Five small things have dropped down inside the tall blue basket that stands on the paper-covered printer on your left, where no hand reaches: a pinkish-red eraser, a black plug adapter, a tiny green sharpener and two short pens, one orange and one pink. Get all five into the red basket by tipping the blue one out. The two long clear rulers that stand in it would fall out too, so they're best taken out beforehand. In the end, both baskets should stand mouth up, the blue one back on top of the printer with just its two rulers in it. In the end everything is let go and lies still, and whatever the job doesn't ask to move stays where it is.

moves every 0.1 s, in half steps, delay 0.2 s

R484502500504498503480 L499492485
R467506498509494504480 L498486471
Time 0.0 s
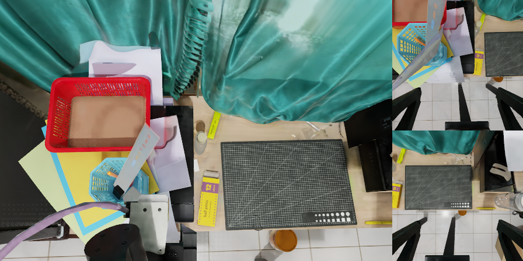C574 R619627245500589546600498502086 L487628244502589545600498500090

R432510496518490508489 L487474448502502499500
R404506496528486514500 L478462427504504498500
R374502499538484520500 L450464443510512497500
R359502505546484525500 L432470467516522496500
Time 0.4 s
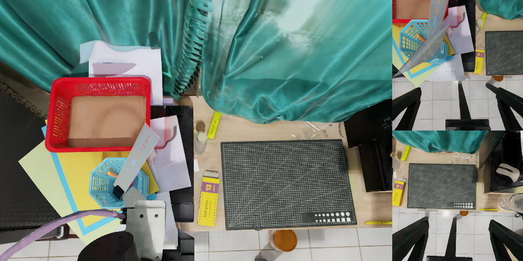C574 R610631243495587549600500510070 L484626239501589545600498502090

R348504510550484529500 L413486495519532494500
R348502518554486532500 L407494517523540492500
R347494525558490534500 L408496537529548491500
R344486528559492536500 L412494548536552491500
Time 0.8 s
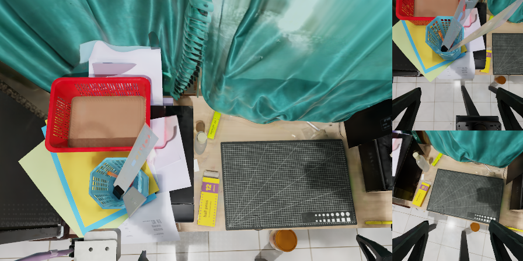C574 R581639238473574561595508531070 L464624235505586551600495499090

R344478531561492540500 L429496566545558491500
R346470532560494542500 L442498582552560490500
R351466532558494543500 L468504600555562488500
R354462530556492544500 L481504611560560488500
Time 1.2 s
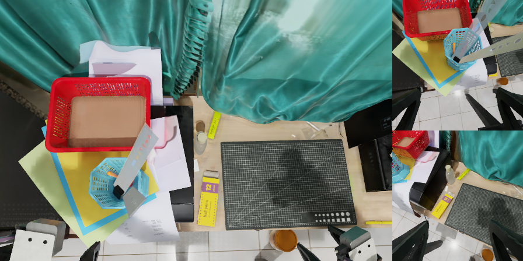C574 R558645237458559569589510545070 L450627242519578559597492479090

R360458527555492545500 L493500604555552488500
R363452521555490545500 L497494595553544489500
R363446516555488545500 L507484571544534492500
R365444512555486545500 L510480552536526491500
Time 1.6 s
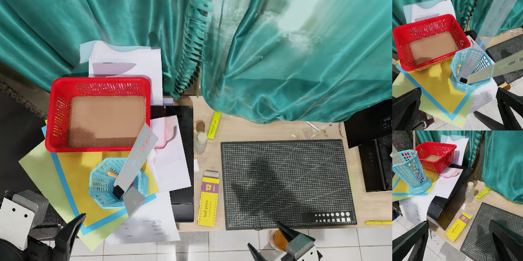C574 R535650239445540573582511556070 L444633257539563567589494454090

R360442515553484546500 L514476529526518493500
R356440515552482545500 L513478516518512492500
R351426523550484545500 L517484506510508490500
R350412526548482546500 L516486505508504489500
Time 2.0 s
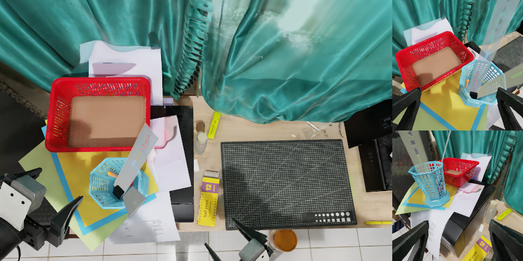C574 R513657240434521572575507566070 L443632263545555570584501445090

R370410526542484543500 L516488505505504488500
R390424524535484535500 L515488506505504488500
R423440513525488525500 L514490504504502491500
R445456508520490519500 L508494502501502493500
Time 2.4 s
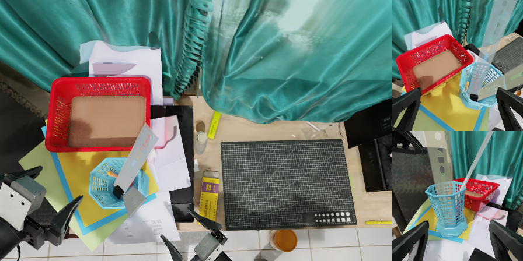C574 R491651246428498569569506572070 L444631264547553571583501444090

R470468500513494511500 L504498500
R483476498509494509500
R489482497508496507500
R491482496506496506500
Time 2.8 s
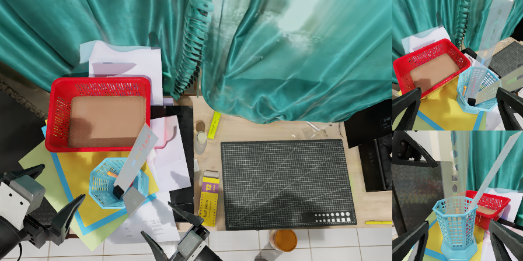C574 R485648247426490567567505574070 L445630264549551571582499443090

R492484498506496506500
R492486498506496506500
R492488498505498504500
R495492498
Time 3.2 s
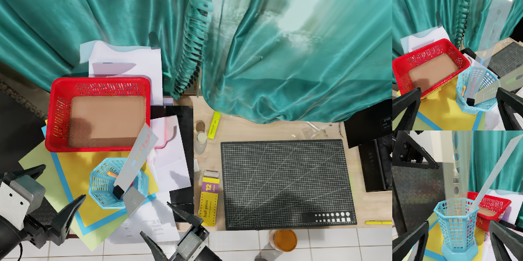C574 R485647247426488566566505575070 L445630264549551570582498443090

R497496499
hold
hold
hold
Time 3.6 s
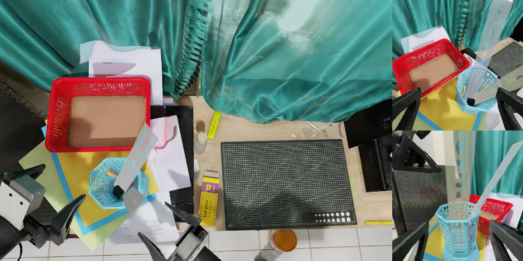C574 R484645247426486566566505575070 L445630264549551571582498443090

hold
R490500508
R480498518
R466496530498500501500
R459500541
R454506546495502496500
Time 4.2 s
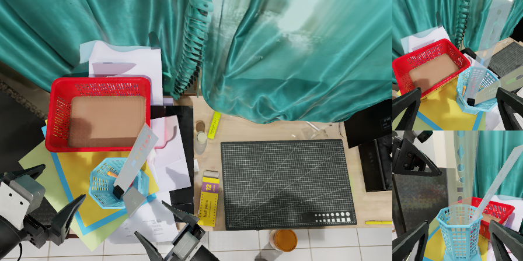C574 R480642249426482565565506576070 L445630264549551571582498443090

R457512551493502492500
R469518544493502492500
R478522535491502491500
R489526522491502491500
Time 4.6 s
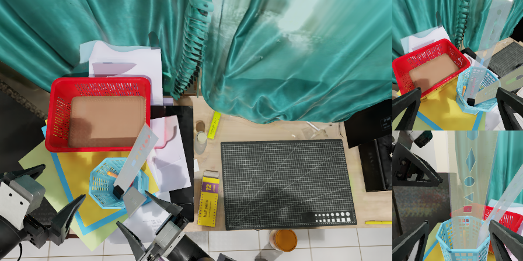C574 R473640254426481565565506576070 L445630264549551571582498443090

R494524515492502493500
R501522511493502495500
R501518511493502495500
R503518510493502495500
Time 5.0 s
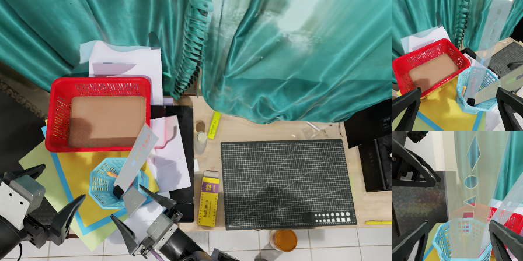C574 R471641256426483565565506575070 L445630264549551570582498443090

R503516510495502496500
R503512510
R505508509
R504506507
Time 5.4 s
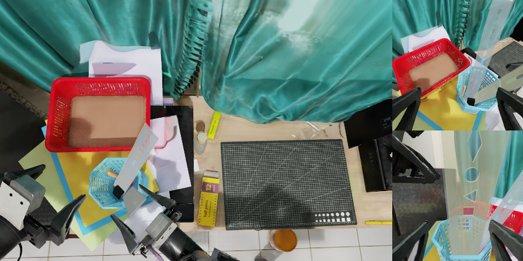C574 R471643256426485566565506575070 L445630264549551570582499443090

R502504504
hold
hold
hold
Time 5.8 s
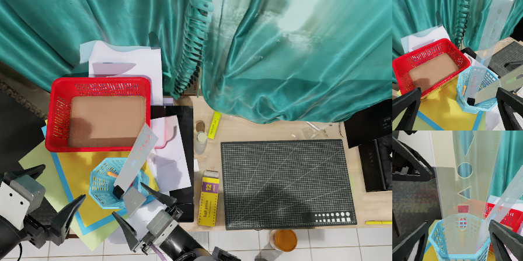C574 R472643257426486566566506575070 L445630264549551570582499443090

hold
hold
R504498503498498501460 L500500500502500499480
R506498506496498502460 L500500500502500499480
R506498506496500502478 L500500500502500499489
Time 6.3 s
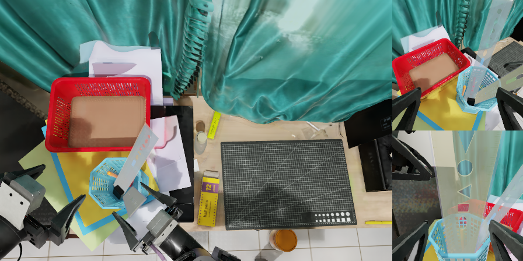C574 R472644257426486566566506575052 L445630264549551570582499443081

R504498503498498501492
R502498499500498500492
R502498499500498500492
R500496500498498496490
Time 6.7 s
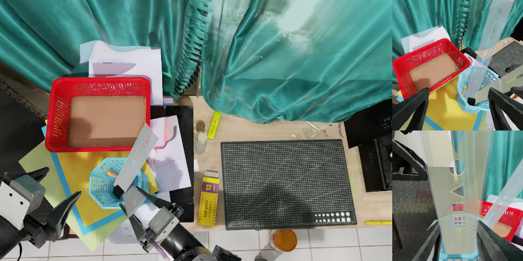C574 R472644258427486566566507575039 L445630264549551571582499443071

R498496501495498496490
R497488504493498492490
R499482503492498489490
R501462502491498487490
R503444501492498489490
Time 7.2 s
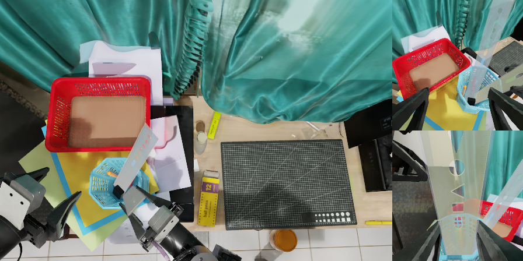C574 R472643259426489566566508575039 L445631264549551570582499443071

R503424501492498490490
R505404502495498496490
R510366501
R513338499
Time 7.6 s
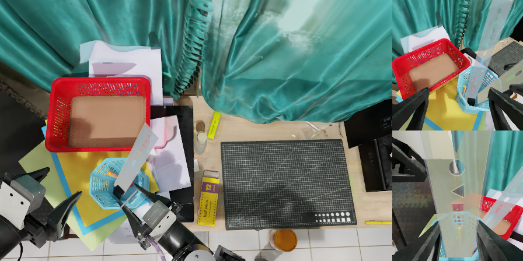C574 R472639260425499566566507575039 L445631264550551571582499443071

R515312499502498504490
R519300497
R529320495500500500490
R538352495
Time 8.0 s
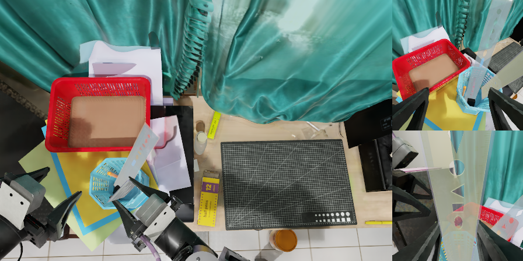C574 R472618261425497566566507575039 L445630264550551571582498443071

R571412493497504495490
R599456493496506493490
R635486492499508494490
R654492493501510497490
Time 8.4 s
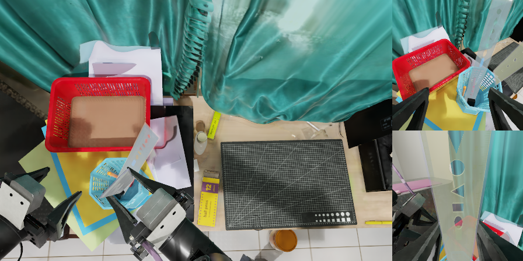C574 R480602262427499568568507573039 L445630264550551571582498443071

R658502497505512502490
R652504499509512504490
R639522504513512507490
R625536507515510506490
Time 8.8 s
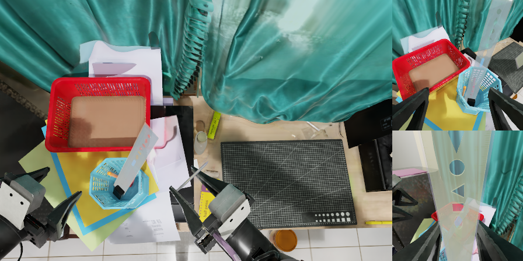C574 R505610264433508574574505567039 L445630264550551571582498443071

R618546511515510506490
R614548513517510506490
R611540512520510507490 L515506503502506499500
R609534511523508508490 L531512506505510497500
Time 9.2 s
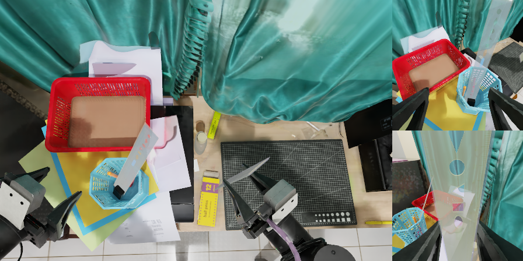C574 R527627268440512579580504560039 L445630264550551571582498443071

R592516506523506508490 L556524510511520494500
R577504503524504507490 L575524516516528496500
R549480498525500509490 L583518518521532497500
R532470496525498509490 L583512518524532498500
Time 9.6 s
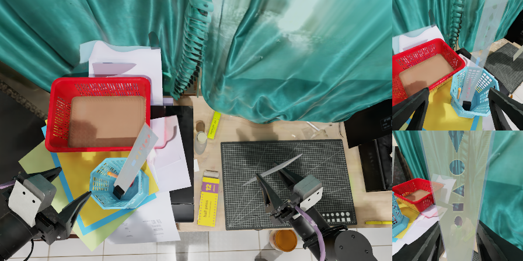C574 R546643271448513584585502553039 L454637266559546566576494435071

R512462493523496508490 L564504513522524499500
R502464492517496506490 L546498509521518500500
R497470490514496504490 L523490505515510503500
R498476492513498502490 L513486502511506503500
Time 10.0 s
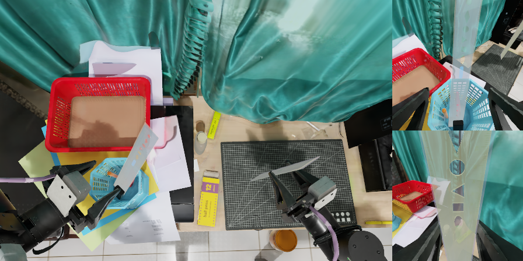C574 R549642272447508585585502553039 L463641268568540561567497426071

R498476492511498503490 L507486501508502502500
R498478492510498501490 L506488499
R498482492510498501490 L506488499
R499484494507498501490 L506486499
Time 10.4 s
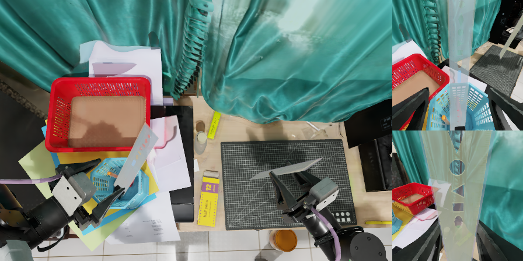C574 R549641272447506585585501553039 L464641268569539561566500425071

R500486496 L506488499
R501488497 L504490498
R499490498 L502496499
R500496500
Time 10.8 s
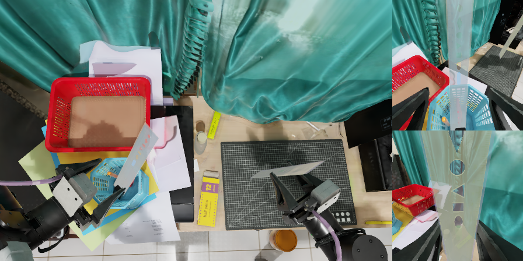C574 R549639271446503584584500554039 L465639268569538562566502425071

hold
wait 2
L509508509
L519512517
L534520529
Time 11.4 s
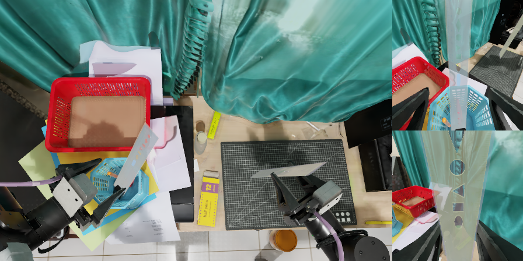C574 R549638271446503584584500554039 L465640268569538561566502425071

L541520541
L540520549
L534518554
L519514547504494503500
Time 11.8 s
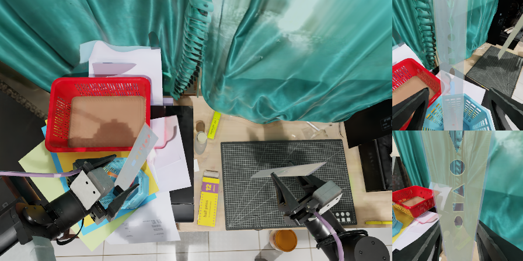C574 R549638271446503584584500554039 L473643272571538559564500423071

L508510539502494504500
L495504528502494504500
L491502516502494504500
L491502509
